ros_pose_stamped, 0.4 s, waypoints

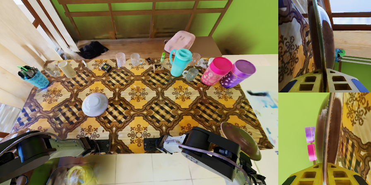R -61 -558 156, 72 -65 -24, -17 17 -97, 4. L -63 551 156, 72 65 -25, 18 17 97, 4. Camera -63 -72 782, 48 -1 -87, -3 -100 0
right_pose: {position: {x: -0.0612, y: -0.5577, z: 0.1565}, orientation: {x: -0.314, y: 0.723, z: -0.561, w: 0.255}}
right_gripper: {position: 0.0037}
left_pose: {position: {x: -0.0627, y: 0.5508, z: 0.1565}, orientation: {x: 0.318, y: 0.722, z: 0.562, w: 0.248}}
left_gripper: {position: 0.0038}

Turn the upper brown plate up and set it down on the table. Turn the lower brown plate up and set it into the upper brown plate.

right_pose: {position: {x: -0.0152, y: -0.5404, z: 0.1814}, orientation: {x: -0.443, y: 0.657, z: -0.580, w: 0.188}}
right_gripper: {position: 0.0001}
left_pose: {position: {x: 0.0157, y: 0.5123, z: 0.2175}, orientation: {x: 0.499, y: 0.630, z: 0.578, w: 0.138}}
left_gripper: {position: 0.0000}
